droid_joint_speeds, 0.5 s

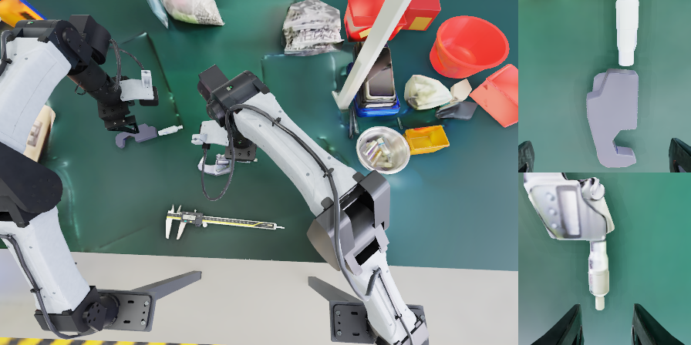R joints 40 143 136 -77 0 -48, 388 14 75, 8 6 -100, 100 -4 8, 33. L joints 1 138 129 -80 1 72, 471 313 88, 3 -2 -100, -95 -32 -2, 86. Camera 147 -50 624, 31 3 -95, 4 -100 -2

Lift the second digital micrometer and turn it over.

[0.00, -0.02, -0.02, 0.03, 0.00, 0.00, 0.65, 0.01, -0.07, -0.33, 0.24, 0.00, -0.05, 0.12]
